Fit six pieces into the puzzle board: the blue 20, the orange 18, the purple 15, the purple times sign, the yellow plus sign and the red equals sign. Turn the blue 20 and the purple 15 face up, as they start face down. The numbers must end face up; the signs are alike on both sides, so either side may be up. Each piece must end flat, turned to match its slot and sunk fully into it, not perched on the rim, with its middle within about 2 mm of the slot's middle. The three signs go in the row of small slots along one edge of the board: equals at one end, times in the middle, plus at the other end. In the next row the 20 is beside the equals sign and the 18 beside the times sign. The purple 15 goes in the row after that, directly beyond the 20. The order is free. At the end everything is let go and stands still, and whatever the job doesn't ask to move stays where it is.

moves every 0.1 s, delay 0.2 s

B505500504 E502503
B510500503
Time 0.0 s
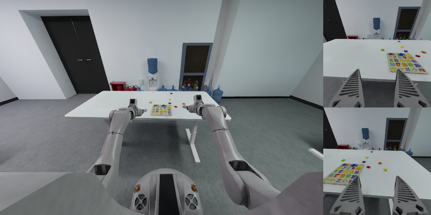C530 R561608442499542591600499501119e552590285 L449615440501546589600500500119e437591284 E500530

B515499503
B519499503
B521499503
B521499503
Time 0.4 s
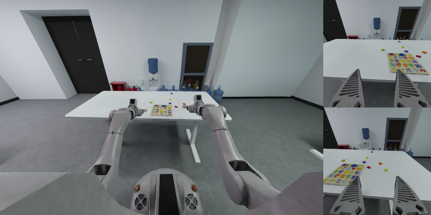C531 R558615444499542591600499502119e550597287 L446622441500546589600500500119e435598285 E500530

B521498503
B521498503
B521498503
B521498503
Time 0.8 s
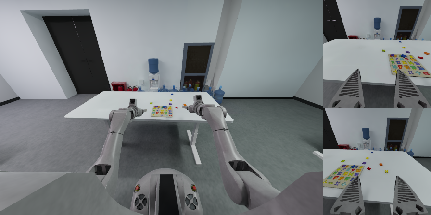C529 R562606443499542591600499502119e554588286 L450613440500546589600500500119e439589284 E500530

B522498504
B522498504
B522498504
B522498503
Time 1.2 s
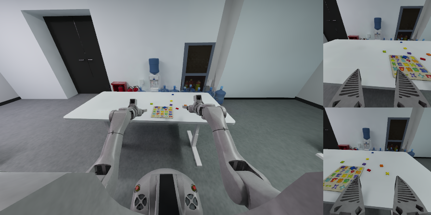C529 R562604445500542591600499501119e552586288 L450611443501546589600500499119e437587288 E500530

B521498503
B521497503
B521497503
B521497503
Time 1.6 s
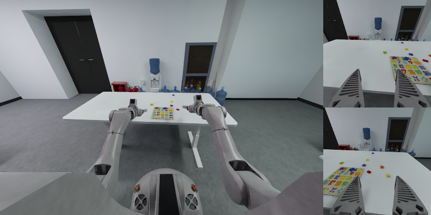C530 R561609446499542591600499502119e553591289 L449616443500546589600500500119e438592287 E500530

B522498503
B522498503
B522498503
B522498503
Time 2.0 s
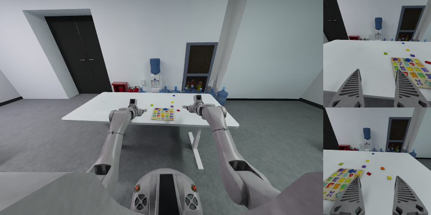C529 R562606447499542591600499502119e554589290 L450614443500546589600500500119e439590287 E500530

B521498504
B521498504
B521498504
B521497503
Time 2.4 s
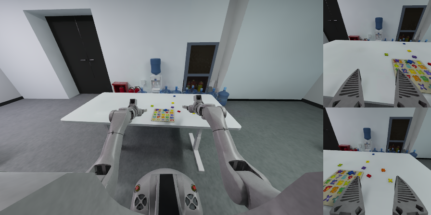C530 R561608445499542591600499502119e553590288 L449615441500546589600500500119e438591285 E500530

B522497503
B522497503
B522497503
B522498503
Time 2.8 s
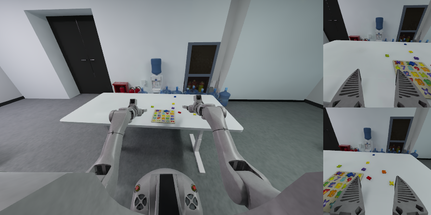C530 R561612445499542591600499501119e551594288 L449619443501546589600500500119e437595287 E500530

B521498503
B521498503
B521498503
B521498503
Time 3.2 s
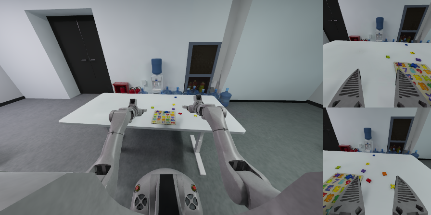C529 R563609443499542591600499502119e555591286 L451616439500546589600500500119e440592283 E500530

B521498503
B522498504
B522498504
B522498504
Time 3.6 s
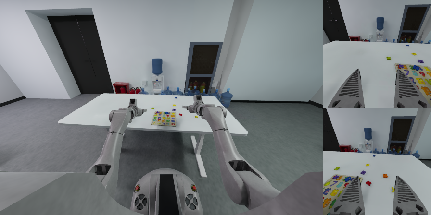C530 R561613443500542591600499501119e552595286 L449620441501546589600500499119e437596285 E500530

B522498503
B521498503
B521498503
B521498503
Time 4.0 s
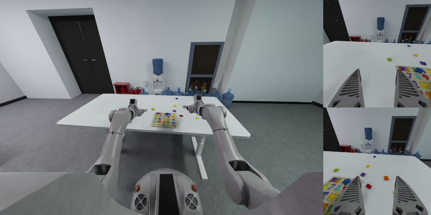C529 R564606445499542591600499502119e556588288 L452613441500546589600500500119e441589285 E500530

B521498503
B521498503
B522498503
B522498503
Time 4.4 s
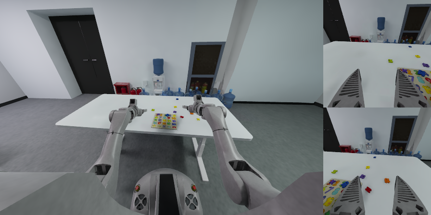C530 R562610443498542591600499503119e556592286 L451617439499546589600500501119e441593283 E500530

B522498504
B522498504
B521498504
B521498503
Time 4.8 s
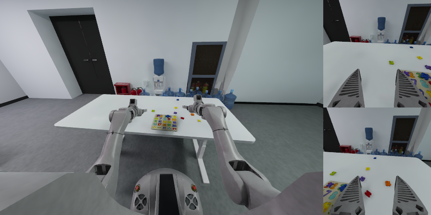C530 R564605448498542591600499503119e557587291 L452612443499546589600500501119e443588287 E500530

B521498503
B521499503
B521499503
B522499503
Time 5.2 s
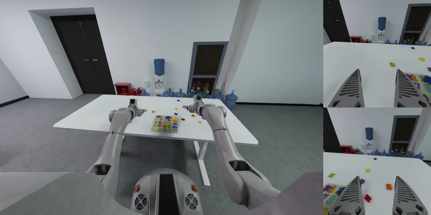C530 R562613442499542591600499501119e553595285 L450620439500546589600500500119e439596283 E500530

B522499503
B522499503
B522499503
B522499504
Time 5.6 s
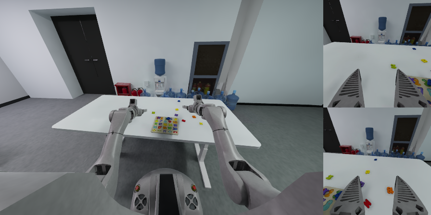C531 R567609440499542591600499502119e559591283 L455616437500546589600500500119e444592281 E500530

B521499504
B521500503
B521500503
B521500503
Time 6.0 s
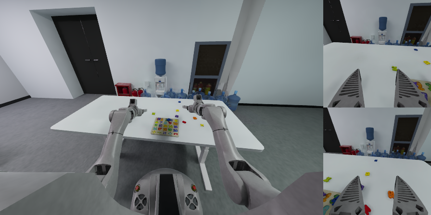C530 R559608444498542591600499502119e552590287 L447615441500546589600500501119e437591285 E500530

B522500503
B522500503
B522500504
B522500504
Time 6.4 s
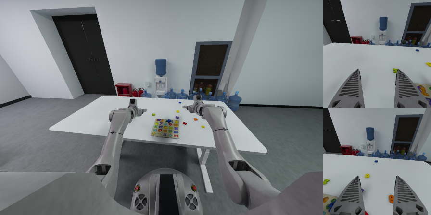C530 R560609441500542591600499501119e550591284 L448616439501546589600500499119e435592283 E500530

B522500503
B522500503
B521500503
B521500503
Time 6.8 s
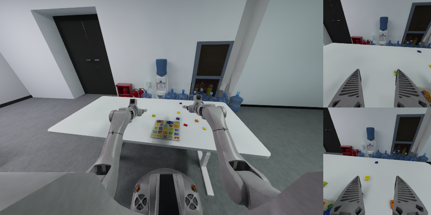C529 R564606441499542591600499502119e555588284 L452613438500546589600500500119e441589282 E500530

B521500503
B521500503
B522500503
B522501503
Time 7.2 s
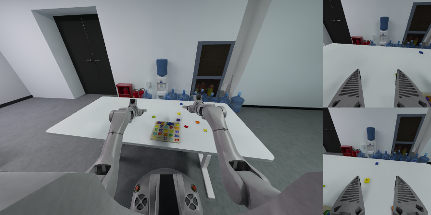C529 R564608444499542591600499502119e555590287 L452615441500546589600500500119e441591285 E500530

B522501503
B522501504
B522500503
B522500503
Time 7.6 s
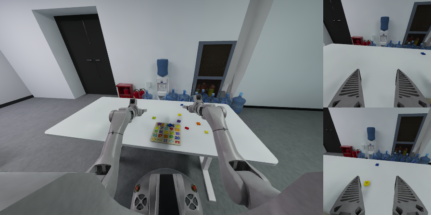C530 R558608445498542591600499502119e550590288 L446615442500546589600500501119e436591286 E500530

B522500503
B522500504
B521500504
B521500504
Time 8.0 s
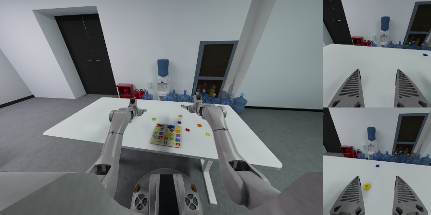C530 R563606447498542591600499503119e556588290 L451613442499546589600500501119e441589286 E500530

B521500503
B521500503
B522500503
B522500503
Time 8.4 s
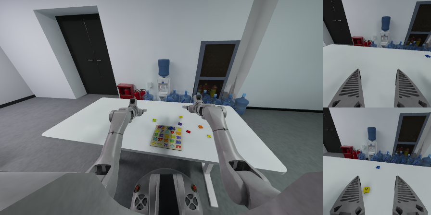C530 R562609443499542591600499502119e554591286 L450616439500546589600500500119e439592284 E500530

B522500503
B522500503
B522500503
B522500503
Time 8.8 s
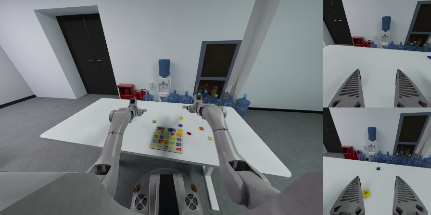C530 R562609445499542591600499501119e553591288 L450616442501546589600500500119e438592286 E500530

B522500503
B522500504
B521500504
B521500503
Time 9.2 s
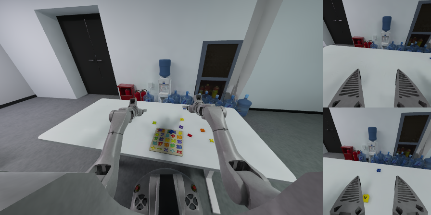C530 R560609444499542591600499501119e551591287 L448616441500546589600500500119e436592285 E500530

B521501503
B521501503
B522501503
B522500503
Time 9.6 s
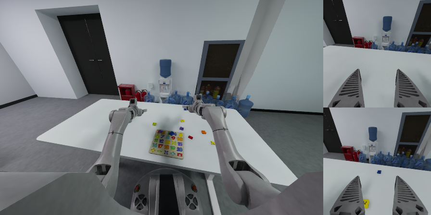C530 R562610442499542591600499501119e553592285 L450617440501546589600500500119e438593284 E500530

B522500503
B522500504
B522500503
B522500503
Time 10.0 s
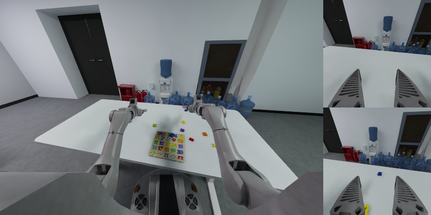C530 R564610446499542591600499502119e556592289 L452617443500546589600500500119e441593287 E500530

B522500503
B522500504
B522500504
B521500503
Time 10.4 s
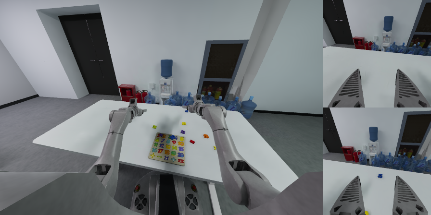C531 R563610442499542591600499502119e555592285 L451617438500546589600500500119e440593282 E500530

B521500503
B521500503
B521500503
B522500503
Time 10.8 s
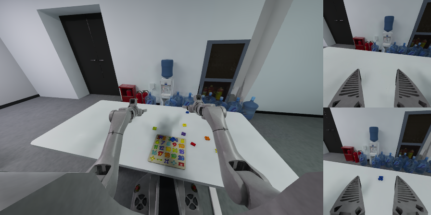C529 R563609447498542591600499502119e555591290 L451616443499546589600500501119e441592287 E500530

B522500504
B522500504
B522500503
B517500502
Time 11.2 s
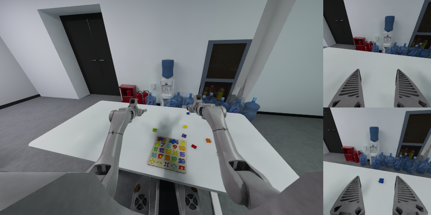C530 R563609445499542591600499501119e554591288 L451616442500546589600500500119e440592286 E500530

B512501501
B507501501
hold
hold
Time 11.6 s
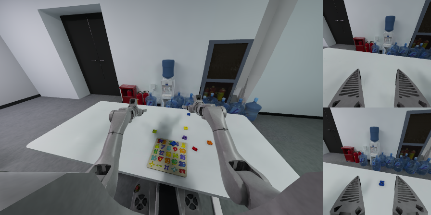C530 R560606442500542591600499501119e550588285 L448613440501546589600500499119e435589284 E500530

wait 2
R499498499499499498495
R498496498499498496495
R497498496497495489491
R497502494496492484491
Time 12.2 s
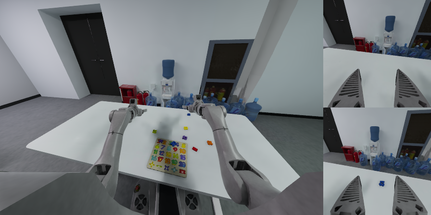C530 R565608444498543590600497504114e561590288 L454616440499546589600500501119e444592284 E500530

R498504493494489478491
R499506491493487474491
R503506490492484471491
R504506490492483470491
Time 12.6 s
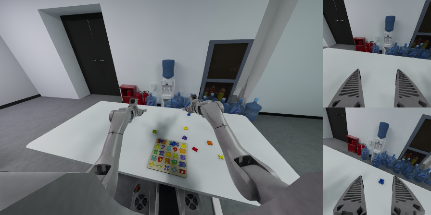C530 R561610441497551586593470521099e571589290 L454616440499546589600500501119e444592284 E500530

R508504491493482470491
R507502491493481470491
R509500491493480471491
R508497493493479472491
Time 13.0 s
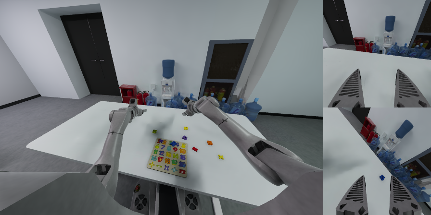C530 R557617434496563578562440551084e590581297 L454616440500546589600500501119e444592284 E500530

R506494495494478474491
R503492495495477475491
R500494494494475476491
R498495492493475476491
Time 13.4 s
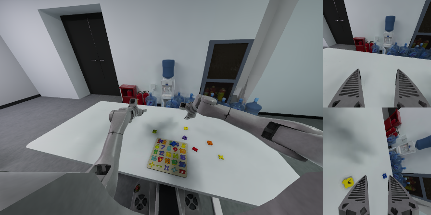C530 R557621428498573569516432572069e604567303 L454616440500546589600500501119e444592284 E500530

R498495492494474477491
R496497491493473479491e509476507
R497500489493472480494
R495503486492471480500
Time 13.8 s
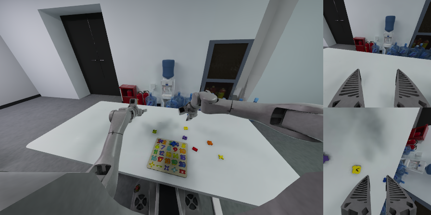C530 R554623423498581559466444576054e610555308 L454616440500546589600500501119e444592284 E500530

R495503485492470480500
R494501486492469481500
R493502485492469483500
R493502485492468484500
